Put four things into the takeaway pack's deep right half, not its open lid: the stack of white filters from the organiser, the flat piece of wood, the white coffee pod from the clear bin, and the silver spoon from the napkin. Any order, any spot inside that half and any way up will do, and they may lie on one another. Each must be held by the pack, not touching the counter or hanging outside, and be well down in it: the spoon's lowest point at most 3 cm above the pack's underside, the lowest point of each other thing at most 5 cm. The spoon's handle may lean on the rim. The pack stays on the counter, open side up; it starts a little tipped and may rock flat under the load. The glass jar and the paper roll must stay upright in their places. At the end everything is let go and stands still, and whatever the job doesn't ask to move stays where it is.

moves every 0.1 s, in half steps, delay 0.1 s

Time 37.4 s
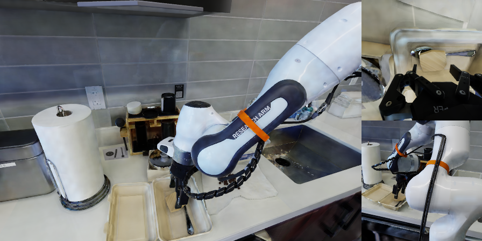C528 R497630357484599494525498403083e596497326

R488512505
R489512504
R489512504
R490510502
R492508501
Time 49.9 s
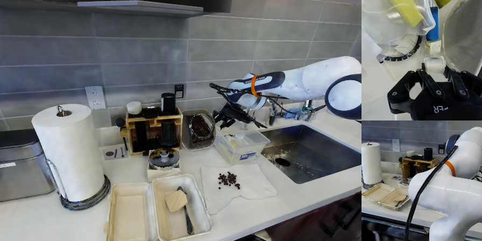C528 R552622472458590514409460490046e616531354

R556338435501494480490
R542378439501494480490
R541394435503494474490
R541406435507496467490
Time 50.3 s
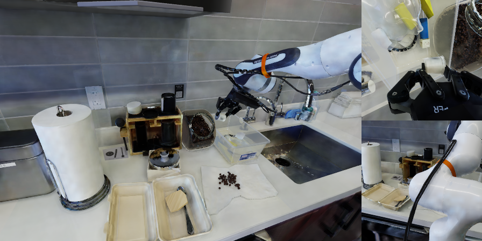C528 R555603469460591514408462486046e618516350

R537422442507498467490
R532428449507500469490
R529448462505502478490
R532464474501504486490
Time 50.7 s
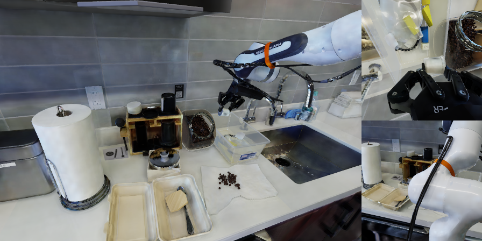C528 R556592462471595515405475480046e617504343

R531478484500506490490
R530482491502506491490
R525482492502506491490
R521480494504506493490
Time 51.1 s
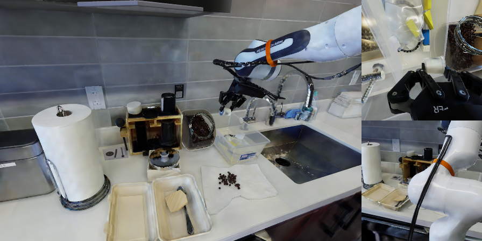C528 R558591460474595515405477480046e617502342

R519476495502506494490
R519476495502506494490
R519476495502506494490
R519476495502506494490
R519476495502506494490
R517478496502504494490
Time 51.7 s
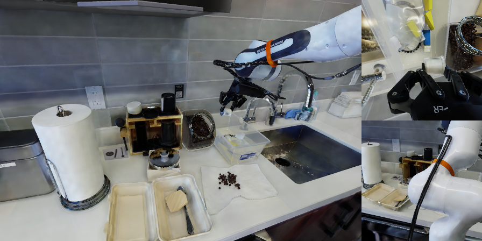C528 R559591460474595515404478481046e617501341

R511484493501504496490
R505492494
R501500496
hold
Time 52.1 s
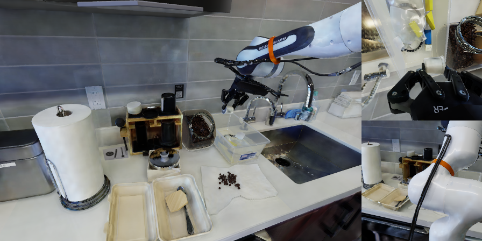C528 R560588459476596517404479482046e617499340

hold
hold
hold
hold
hold
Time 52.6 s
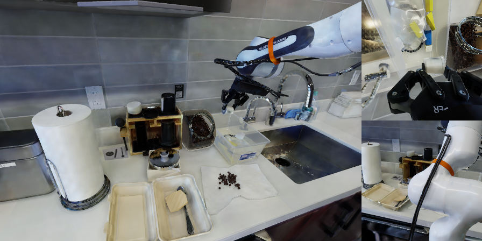C528 R560589459477596516404480483046e617499339

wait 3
R496496486
R491492470
R483486442
R480480421
R480478421
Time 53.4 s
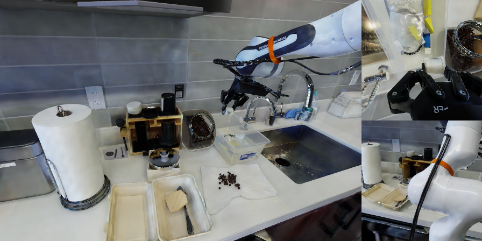C528 R559588455477596515404480483046e617497337

R478478414
R479480410
R475482404
R481486425
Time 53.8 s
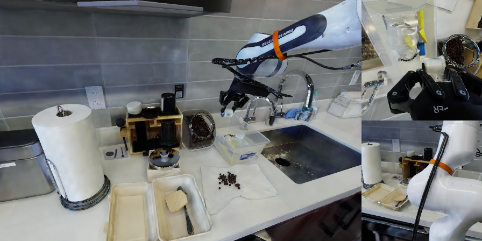C528 R555586443478596515403481483046e616489330

R478488423504500501490
R474490422
R468490414
R474492432
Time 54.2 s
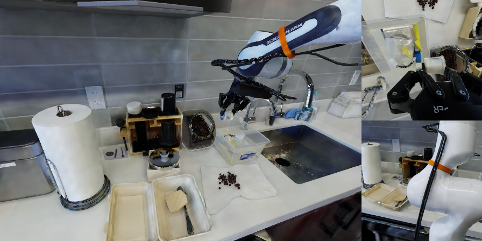C528 R552584431479597514403481483046e617483322

R470494429506498499490
R470496426
R464498418504498498490
R470498436
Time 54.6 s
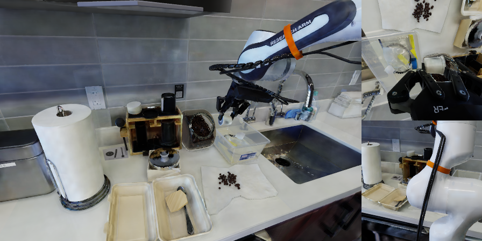C528 R548584422480597514403483482046e617479317

R465498435
R463502435504500501490
R457506426506498499490
R463504441
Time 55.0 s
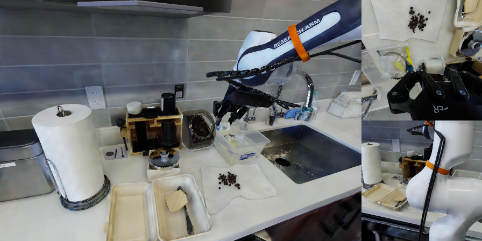C528 R543585409482597513403485482046e617476311

R460506438506498499490
R458508437503498500490
R451512431503498500490
R458508447
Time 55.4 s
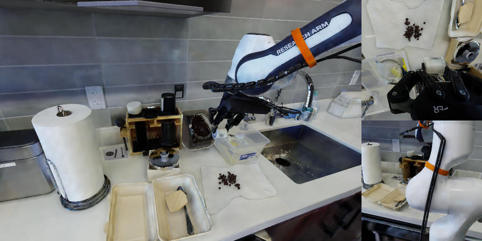C528 R538587400484598513403487481046e616475307

R455510445504498501490
R455512442504498498490
R449514432
R455510445
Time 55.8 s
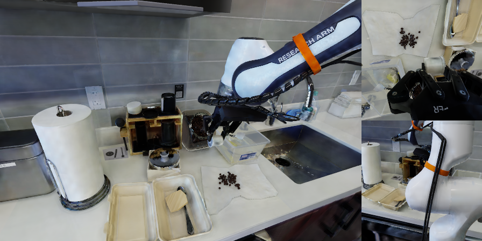C528 R532590389487598512403490480046e615474305

R453510443503498500490
R453510441
R447514433503496500490
R455510445
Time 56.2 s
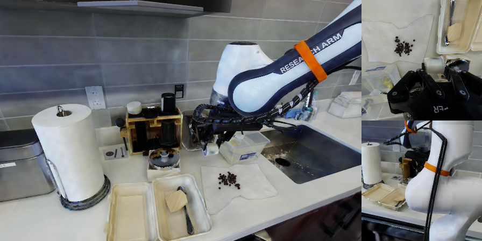C528 R527593379489599512402492480046e613474303

R452512442502498501490
R450514441501498498490
R445518431
R452514445
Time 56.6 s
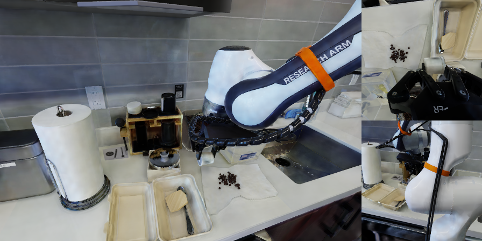C528 R521595369491599512403494479046e611474301

R450518441498496499490
R447522441498496499490
R442526432498496496490
R449522445
